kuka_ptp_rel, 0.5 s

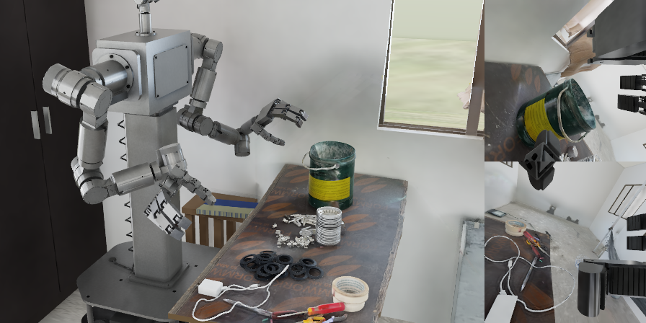R joints -111 104 -141 105 52 115 128, 365 -435 280, 94 -1 -35, 11 96 27, 124, tips -60 -28 152, -103 -170 146, -79 -190 142, -6 -90 64. L joints -77 -106 -155 82 -122 -115 -33, 386 397 270, 73 1 -69, 69 -6 72, 104, tips -60 58 143, -84 174 130, -62 200 127, -11 105 32. Camera 951 -1673 926, -33 88 -34, 94 35 0

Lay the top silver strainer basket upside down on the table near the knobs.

L: PTP_REL {A1 -5.23, A2 -6.45, A3 16.75, A4 13.22, A5 25.15, A6 20.77, A7 7.21}
L: GRIP(105.0)
